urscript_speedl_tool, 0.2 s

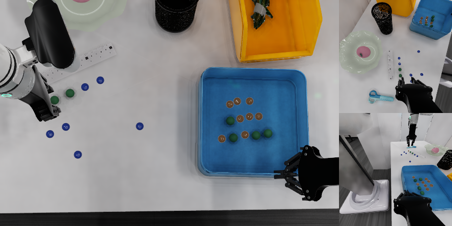R 218 799 71, -67 74 2, 2 -1 100, 3. L -179 768 193, 12 99 4, 37 -1 -93, 27. Camera 850, 3 98 22, 100 -3 0

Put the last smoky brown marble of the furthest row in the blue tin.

speedl(in_tool([0.000, 0.000, 0.000, 0.00, 0.00, 0.00]), a=5) # right
rq_move(255) # right
speedl(in_tool([-0.132, -0.074, 0.125, 0.02, -0.08, -0.16]), a=5) # left
rq_move(146) # left
